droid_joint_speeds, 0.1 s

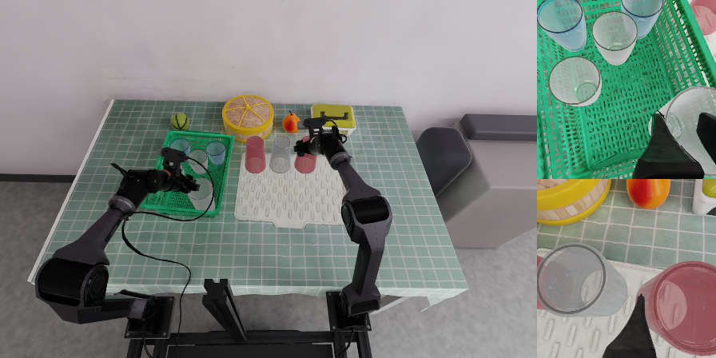R joints 10 114 -95 4 40 2, 521 -212 133, 59 10 -80, 15 -99 -1, 69. L joints -11 79 -59 -10 37 12, 355 199 168, 53 -24 -81, -35 -94 5, 34. Camera -147 -25 926, 56 -4 -83, -3 -100 3

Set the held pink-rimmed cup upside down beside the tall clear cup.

[0.00, 0.00, 0.07, 0.02, -0.06, 0.00, 0.47, 0.00, 0.20, 0.18, -0.13, -0.37, 0.14, 0.66]
